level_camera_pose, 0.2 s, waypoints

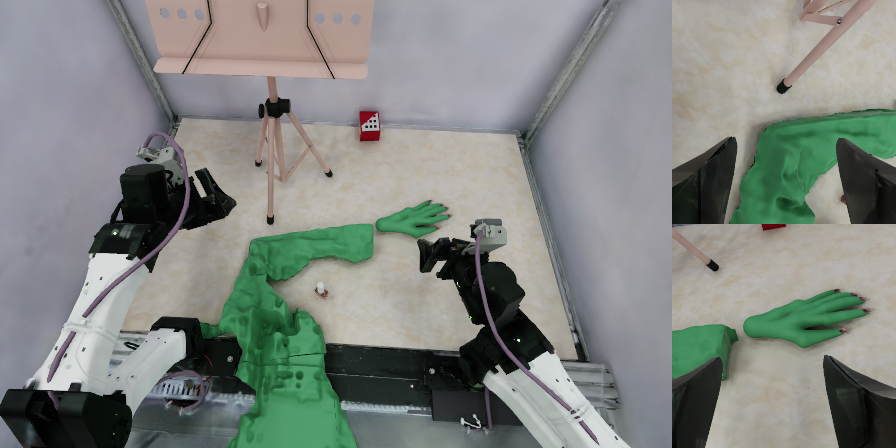R 230 681 376, -17 15 97, 97 20 14, 76. L -253 649 447, 22 54 81, 91 -42 3, 74. Camera 860, 1 85 52, 100 -1 0
R557670344483515597597520514076 L437662362522554581591458503074

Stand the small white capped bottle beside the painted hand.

R550674339470516594595515527071 L440660360528557577594465492069
